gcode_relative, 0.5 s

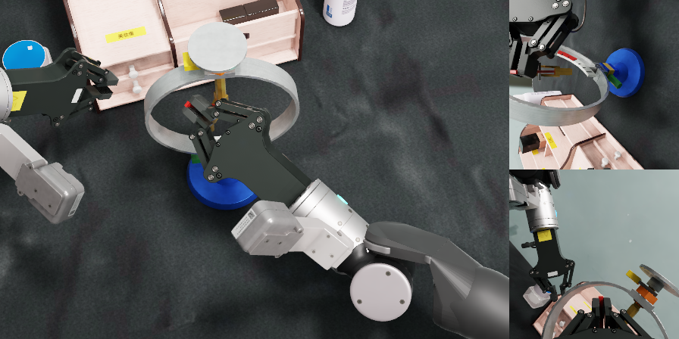R 502 61 197, 76 61 25, 34 -68 65, 5. L 595 154 123, 35 -71 -61, -32 52 -79, 12. Camera 95 78 860, 44 -8 -89, -19 -98 0

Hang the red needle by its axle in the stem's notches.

T1 G91 G1 X0.2 Y-1.9 Z-6.9 A0.0 B0.0 C0.0 S0.0
T2 G91 G1 X0.0 Y0.0 Z0.0 A0.0 B0.0 C0.0 S12.2
